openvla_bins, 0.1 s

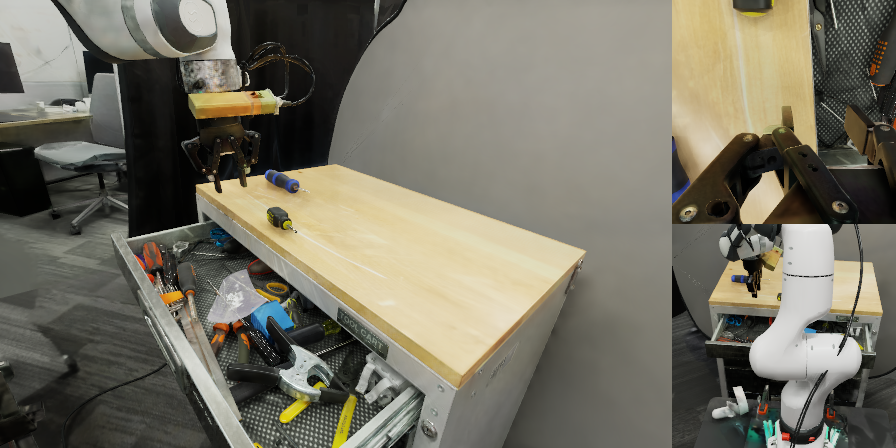R -205 -77 645, 3 89 45, -82 28 -50, 46. Camera 265, 7 -91 -41

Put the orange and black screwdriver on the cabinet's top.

123 132 120 127 130 130 133
